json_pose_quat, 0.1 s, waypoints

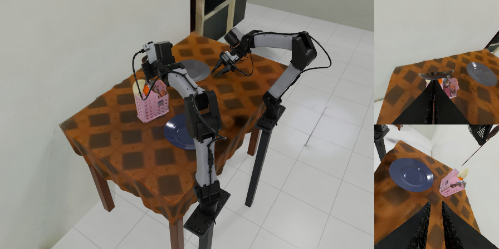R 276 -205 220, 38 80 -46, 85 -10 52, 23. L 469 42 324, 87 -32 -38, -34 -94 3, 3. Camera -258 837 983, 40 -61 -68, -84 -55 0
{"right": {"position": [0.276, -0.205, 0.220], "rotation": [0.128, -0.548, -0.657, -0.502], "gripper": 0.023}, "left": {"position": [0.469, 0.042, 0.324], "rotation": [0.108, 0.819, -0.134, 0.548], "gripper": 0.003}}

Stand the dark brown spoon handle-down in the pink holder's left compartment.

{"right": {"position": [0.276, -0.205, 0.221], "rotation": [0.130, -0.548, -0.658, -0.499], "gripper": 0.024}, "left": {"position": [0.491, 0.036, 0.335], "rotation": [0.133, 0.792, -0.104, 0.587], "gripper": 0.000}}
